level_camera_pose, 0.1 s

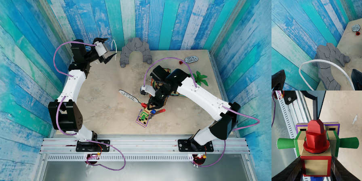R 58 724 313, -48 85 -22, 32 40 86, 31. L -155 596 618, 74 14 66, 49 56 -67, 87. Camera 943, -2 87 49, 100 2 0
R514681328452585478532540586031 L461649404574514566549556433087

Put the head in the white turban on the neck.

R514685328461590479511527596000 L452652414561524576565539435088
